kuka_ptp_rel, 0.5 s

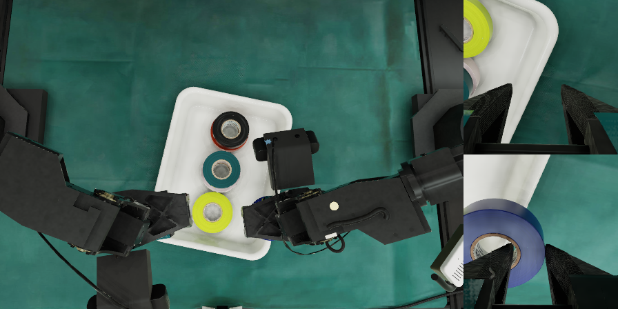R joints 21 13 14 0 63 103, -144 -106 89, 0 -1 -100, 15 -99 1, 24. L joints -24 7 13 1 69 57, -148 117 134, 0 -2 -100, -16 99 -2, 37. Camera -137 3 676, 16 -3 -99, 1 -100 3

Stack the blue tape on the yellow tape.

R: PTP_REL {A1 -3.17, A2 10.30, A3 -14.82, A4 -0.35, A5 4.84, A6 -3.17}
R: GRIP(9.9)
L: PTP_REL {A1 -2.85, A2 -8.01, A3 3.98, A4 -0.02, A5 4.63, A6 -2.85}
L: GRIP(38.1)
